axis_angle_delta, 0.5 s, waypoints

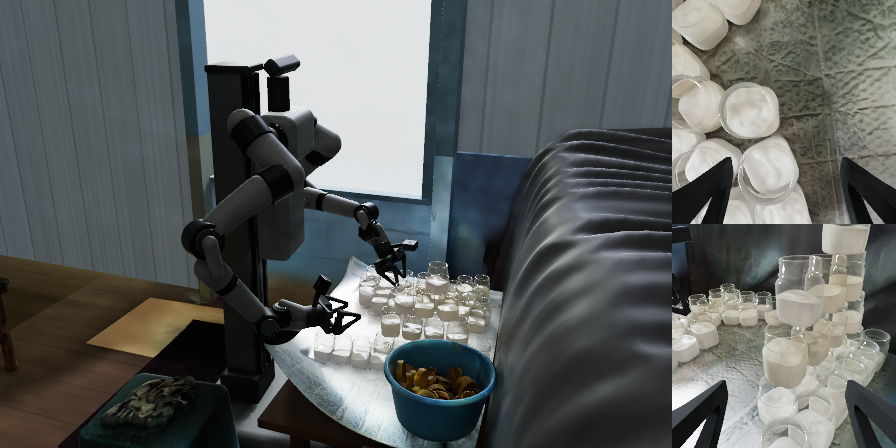R 266 -127 181, 77 63 -8, 63 -77 0, 75. L 344 213 131, 50 -8 -86, -16 -99 0, 68. Base. Camera 619 -1582 978, -25 91 -34, 97 26 0

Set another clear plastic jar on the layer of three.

right position: 0.0 0.0 0.0; rotation: 0.21 -0.27 0.94 0.1; gripper: 7.5
left position: -0.7 1.1 -1.5; rotation: -0.04 -0.10 0.99 3.5; gripper: 6.9
base: 0.0 0.0 0.0
